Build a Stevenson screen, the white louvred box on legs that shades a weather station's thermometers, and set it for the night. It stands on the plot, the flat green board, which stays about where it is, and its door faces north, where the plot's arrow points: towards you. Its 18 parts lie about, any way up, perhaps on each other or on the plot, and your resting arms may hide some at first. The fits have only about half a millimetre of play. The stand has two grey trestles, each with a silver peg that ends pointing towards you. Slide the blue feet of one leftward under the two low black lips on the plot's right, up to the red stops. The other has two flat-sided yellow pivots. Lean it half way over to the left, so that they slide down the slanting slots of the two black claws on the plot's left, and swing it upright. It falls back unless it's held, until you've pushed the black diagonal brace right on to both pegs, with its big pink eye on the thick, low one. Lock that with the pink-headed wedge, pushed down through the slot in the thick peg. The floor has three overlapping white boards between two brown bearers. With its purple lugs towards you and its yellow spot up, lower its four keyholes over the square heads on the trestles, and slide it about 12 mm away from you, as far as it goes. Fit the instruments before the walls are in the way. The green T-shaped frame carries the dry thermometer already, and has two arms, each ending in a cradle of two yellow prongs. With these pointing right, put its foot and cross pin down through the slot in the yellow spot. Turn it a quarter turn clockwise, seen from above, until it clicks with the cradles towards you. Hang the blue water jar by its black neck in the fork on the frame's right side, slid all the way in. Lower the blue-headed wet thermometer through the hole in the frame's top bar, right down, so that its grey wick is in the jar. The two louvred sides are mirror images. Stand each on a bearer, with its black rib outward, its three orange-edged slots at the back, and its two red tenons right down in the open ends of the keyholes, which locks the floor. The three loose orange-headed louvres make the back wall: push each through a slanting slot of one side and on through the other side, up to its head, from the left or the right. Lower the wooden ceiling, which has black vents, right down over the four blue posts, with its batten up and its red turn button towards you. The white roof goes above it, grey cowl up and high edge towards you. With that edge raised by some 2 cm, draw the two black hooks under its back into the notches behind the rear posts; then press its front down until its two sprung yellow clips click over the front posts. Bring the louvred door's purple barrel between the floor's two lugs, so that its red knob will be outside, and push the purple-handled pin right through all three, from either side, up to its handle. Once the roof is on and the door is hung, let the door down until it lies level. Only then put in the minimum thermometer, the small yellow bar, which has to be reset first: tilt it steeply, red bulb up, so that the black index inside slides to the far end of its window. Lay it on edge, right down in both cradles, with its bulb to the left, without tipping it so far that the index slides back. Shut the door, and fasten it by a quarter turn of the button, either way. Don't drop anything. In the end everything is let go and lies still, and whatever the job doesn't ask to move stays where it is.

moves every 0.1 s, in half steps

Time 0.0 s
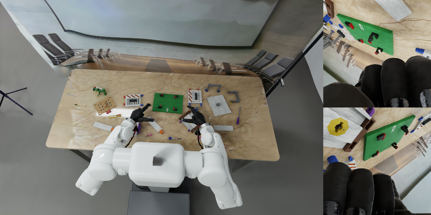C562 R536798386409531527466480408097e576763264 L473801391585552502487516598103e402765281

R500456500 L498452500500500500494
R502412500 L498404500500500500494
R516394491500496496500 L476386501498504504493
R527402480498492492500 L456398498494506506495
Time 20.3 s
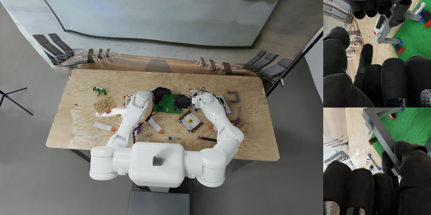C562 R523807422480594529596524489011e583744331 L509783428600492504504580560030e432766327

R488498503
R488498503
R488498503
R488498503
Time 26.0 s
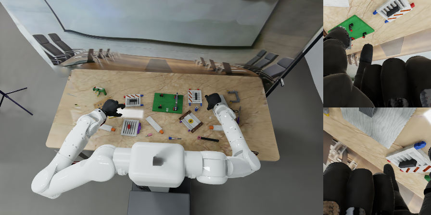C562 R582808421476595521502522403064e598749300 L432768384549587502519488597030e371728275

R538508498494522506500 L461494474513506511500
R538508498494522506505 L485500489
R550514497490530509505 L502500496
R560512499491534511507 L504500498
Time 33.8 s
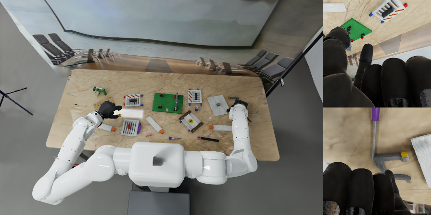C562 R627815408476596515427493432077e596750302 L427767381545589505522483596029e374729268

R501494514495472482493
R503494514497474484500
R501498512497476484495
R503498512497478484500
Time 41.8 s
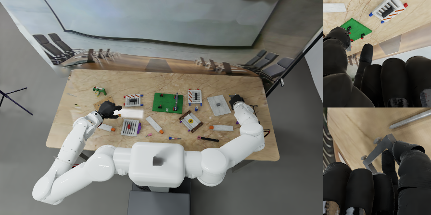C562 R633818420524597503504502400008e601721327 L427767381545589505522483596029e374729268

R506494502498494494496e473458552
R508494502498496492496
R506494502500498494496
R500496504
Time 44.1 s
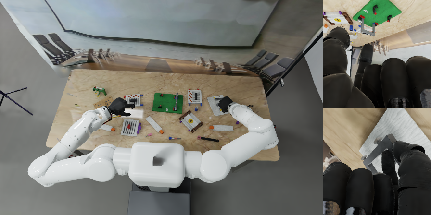C562 R605810410498600498528498404008e606705323 L448764383561578490542479588029e367721288

R459486486499490510497 L520502507498508494500
R457486488499490510497 L522504507498508496500e500498532
R443484481497488516497 L536500508499512490500e510536528
R433480480497486518497 L545498510499516488500
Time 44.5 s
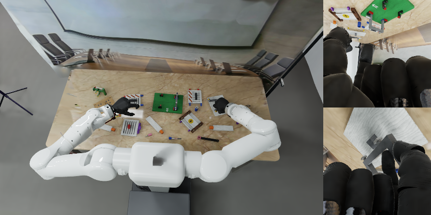C562 R594807406489599495536499407008e608703321 L454765383564575483548478585029e367722295

R459486488499490512497 L529496510502510492500
R457486488499490512497 L529494510501508490500
R445484481497486514497 L532498508499510490500
R433482478497484518497 L541498510499512488500
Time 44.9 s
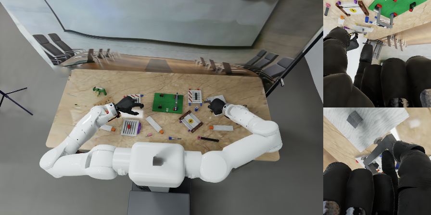C562 R583805402479597491544501410008e608702319 L461765384567571477553475581029e371733299

R457486488499490512497 L527496509500508492500
R457488488497490510497 L531500510499508490500
R443482483497488514497 L543504510499514488500
R431478480497486518497 L553506509499516486500
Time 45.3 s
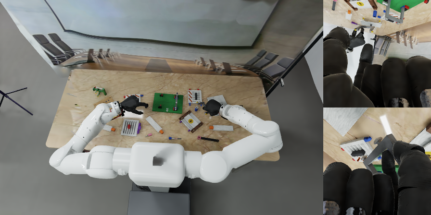C562 R572802398470595486551503414008e608701319 L468766385570565471559472576029e377742303

R455484488499490512497 L537500510499510490500
R457486490499490512497 L534504508499510490496
R441482483497486516497 L542510508499514488500
R429482478497484518497 L551514509497516486500
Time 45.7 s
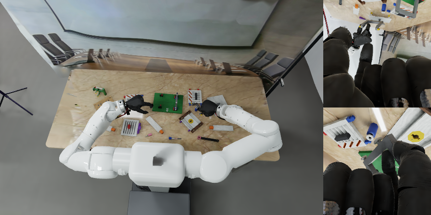C562 R562799395462591482557507418008e608701320 L476767386571560463563468570026e383749309

R453490485499490512497 L535506510497510490500
R453490485497490512497 L514500507
R441486481495486516497 L504500504e492490508
R429482478495484518497 Le490486509
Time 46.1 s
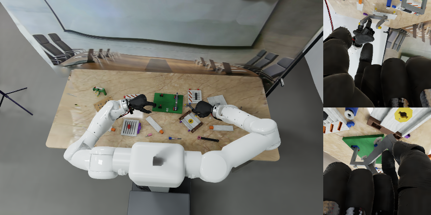C562 R551796392455586476563512423008e607702322 L480768387572557461564466569026e386751313

R453490485497490512497
R453490485497490512497
R441486479497488516497
R431482476495486518497
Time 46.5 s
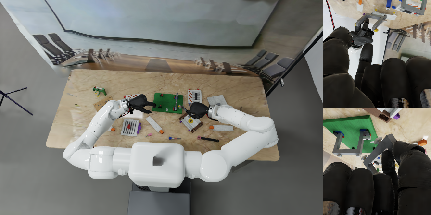C562 R540793388448580470568516428008e605703325 L480768387572557461565466569026e385749313

R453490485497490512497
R453490485497490512497 Le490486505
R441486479495488516497 Le488484507
R431484478495484518497
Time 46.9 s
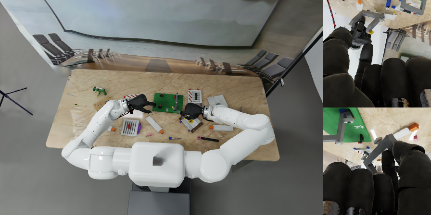C562 R528791384443573463571522433008e603704329 L480768387572557461564466569026e384748314

R453490485497490512497
R455490484497490512497
R443486479495488516497
R433484478495486516497
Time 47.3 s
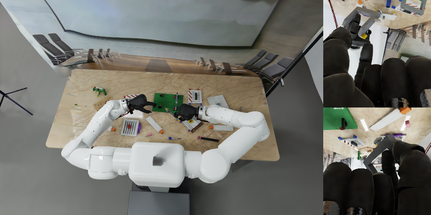C562 R518788380439566456574527439008e599706333 L480768387572557461564466569026e384747314

R453490485497490512497
R461490488497490510497 Le490488505
R463492488496492508497 Le490486505
R463492490498492508497
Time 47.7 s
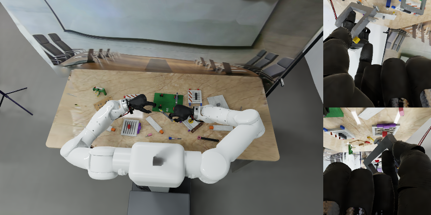C562 R509786377438561450576531443008e596708337 L480768387572557461564466569026e383746315

R471492490498494508497
R477494491498496506497
R482496493498496506497
R482496495498496504497
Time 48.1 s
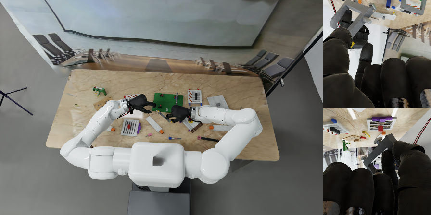C562 R505785376437557448576534445008e594709338 L480768387572557461564466569026e383746315

R486498495498496504497
R486496495 Le492488504
R486498495498496504497 Le492486504
R488498497
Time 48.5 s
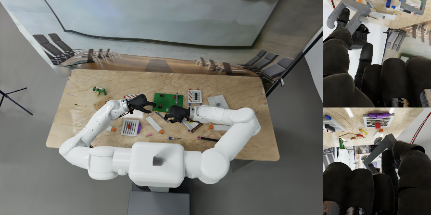C562 R502784375437555446577535446008e593710340 L480768387572557461564466569026e382744316

R494500498
hold
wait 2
L514510491
L525518485
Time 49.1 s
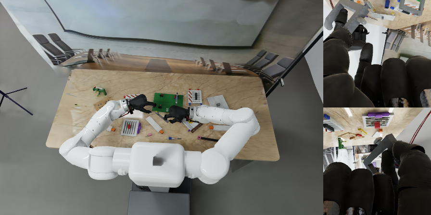C562 R502784375437555445577535446008e592711340 L480769387572558462564467569026e382745316

L525514481
L523510483502500498500
L521510487
L521510485
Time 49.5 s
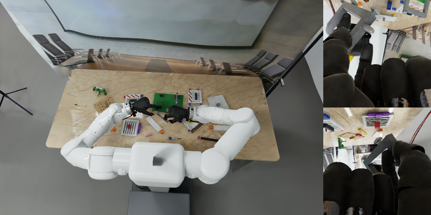C562 R502784375437555445577535446008e592711340 L484772385572558463563466569026e384747315

L519508487
L515506489
L515502489500502498495
L515500487500502498495
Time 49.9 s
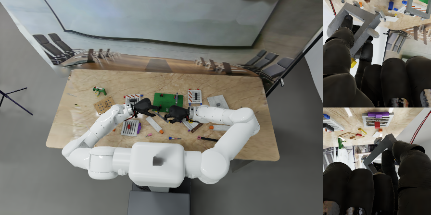C562 R502784375437555445577535446008e592711340 L486773384572558463563466569022e384748314

L513496487500502498494
L511494487
L508496492500500500486
L506500494500500500488
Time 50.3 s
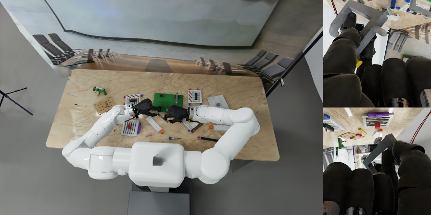C562 R502784375437555445577535446008e592711340 L488772382573557462563465569010e385748314

L502500496500502500494
L502500496500502500495
L502500498500500500495
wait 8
R502500504500500500514
R504502508500500500507
R505504510500500500510
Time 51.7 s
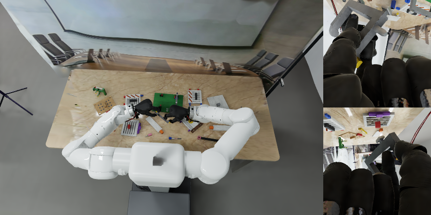C562 R502784376436555445577535446012e592711340 L488772382573558462563465569010e384748314

R506506508500500500509
R512492507500500500505
R518480507
R519476509
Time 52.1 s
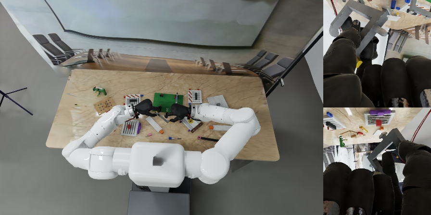C562 R504782377436554445576536446018e593710340 L488772382573558462563465569010e384748314

R512488505
R510492503
R512492501
R512490503
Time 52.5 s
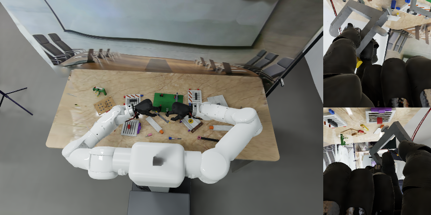C562 R506779378436554445576536446018e594708339 L488772382573558462563465569010e384748314

R512492503
R510492503
R512492503
R510494501
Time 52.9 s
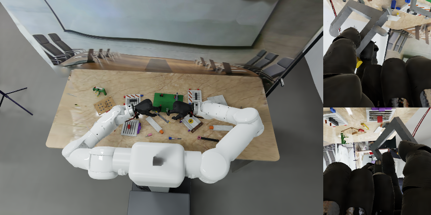C562 R507777378436554445576536446018e595707338 L488772382573558462563465569010e384748314

R506500502
R504504500
R504504500
R504504500
R504504500
R502504500
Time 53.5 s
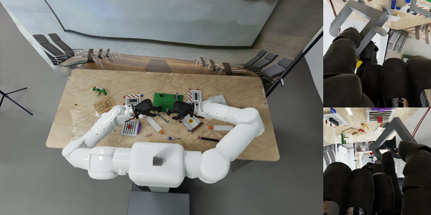C562 R508776379436554445576536446018e596706337 L488772382573558462563465569010e384748313

hold
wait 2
R528490500502512492500 L502502496514498503495
R554478499503522486500 L504504494529496508495
R564474496503528486500 L505504490532496508495
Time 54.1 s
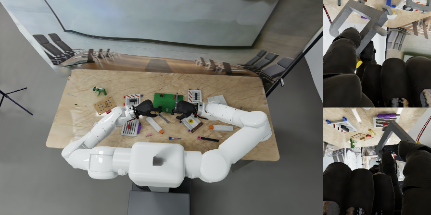C562 R516775379435560453573530439018e602702329 L489773381571565472564458565010e384748312

R560480493503530486500 L504504492534496508495
R562484491503532484500 L504506492534494508495
R562484491505534484500 L504504492534494508495
R560482491505534484505 L503504490533494510495
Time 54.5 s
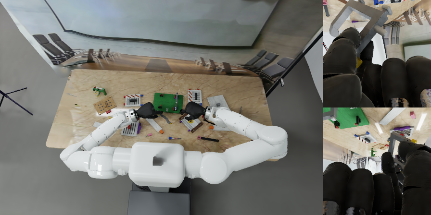C562 R528773378435569468562524425018e611699312 L490774380568573491564448556010e383748309

R560482491505532486505 L501504490533494510495
R560480493505532486500 L503504488534496508495
R560482493505534484500 L505508488532496508495
R558482493505534484500 L505508488532496508495
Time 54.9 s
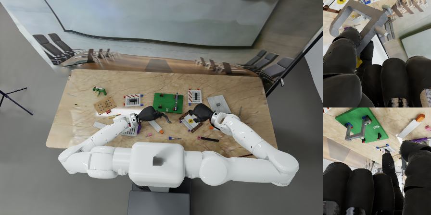C562 R543772375441579487542517411022e615707284 L491775379562577516566438542010e382748305

R558478495507532486500 L503506488532496508495
R560478497507532486500 L503506488532494508495
R558482497505532484500 L505506488532494508495
R534490496503520490500 L503506488518498505495
